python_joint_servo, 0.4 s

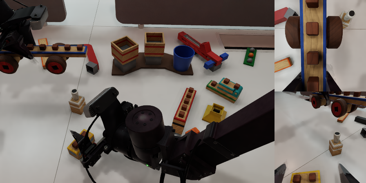R joints 67 110 46 50 12 4, 231 141 95, 55 79 -27, 81 -58 -6, 79. L joints 10 126 126 -92 21 100, 421 312 144, -1 -37 -93, -100 0 1, 31. Camera -74 40 533, 68 -2 -74, 0 -100 2
right.servo_j([1.161, 1.924, 0.797, 0.879, 0.203, 0.070])
right.gripper.move(0.079)
left.servo_j([0.178, 2.198, 2.207, -1.605, 0.368, 1.751])
left.gripper.move(0.031)

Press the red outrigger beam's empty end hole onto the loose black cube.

right.servo_j([1.090, 1.711, 0.846, 0.377, 0.292, 0.312])
left.gripper.move(0.000)
